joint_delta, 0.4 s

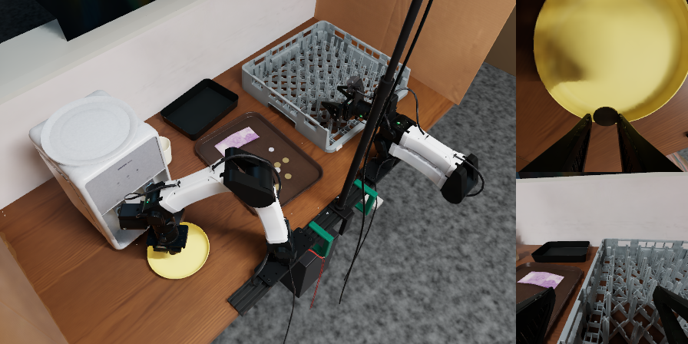R joints -1 1 1 -5 -8 1, 242 -233 188, 99 11 -8, 11 -99 -2, 93. L joints 44 103 71 -58 0 93, 225 480 81, 1 2 -100, -74 -67 -2, 25. Camera -302 672 1134, 42 -42 -80, -70 -71 1

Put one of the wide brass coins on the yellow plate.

L522543531493503531496
